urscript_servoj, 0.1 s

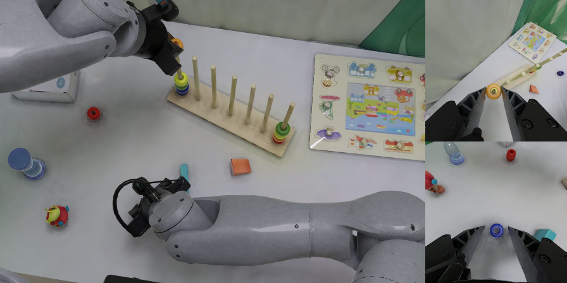R joints -40 -68 -13 -110 90 31 -54, 252 120 34, 31 39 -87, 79 -61 0, 44. L joints -23 -44 35 -101 -106 39 4, 489 95 241, 36 -35 -86, -71 -71 0, 27. Camera 81 -39 1092, 28 4 -96, 16 -99 0
servoj([-0.7018, -1.1948, -0.2288, -1.9122, 1.5670, 0.5388, -0.9398]) # right
rq_move(112) # right
servoj([-0.3977, -0.7727, 0.6178, -1.7667, -1.8509, 0.6815, 0.0626]) # left
rq_move(169) # left

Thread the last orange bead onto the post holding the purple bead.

servoj([-0.7057, -1.1981, -0.2346, -1.8949, 1.5566, 0.5328, -0.9257]) # right
rq_move(110) # right
servoj([-0.3854, -0.7770, 0.6229, -1.7653, -1.8468, 0.6716, 0.0673]) # left
rq_move(255) # left
